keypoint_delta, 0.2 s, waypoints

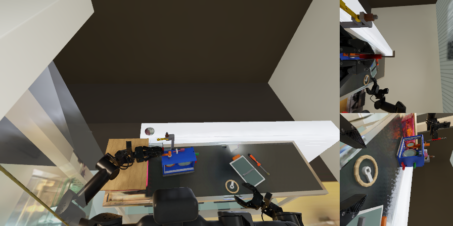R 462 1156 401, -71 26 65, 68 0 74, 103. L -34 919 541, 98 1 20, 20 0 -98, 12. Camera 1179, 1 73 68, 100 -2 0

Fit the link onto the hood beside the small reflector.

R501501501503500503497500496 L500506500498500511502500489
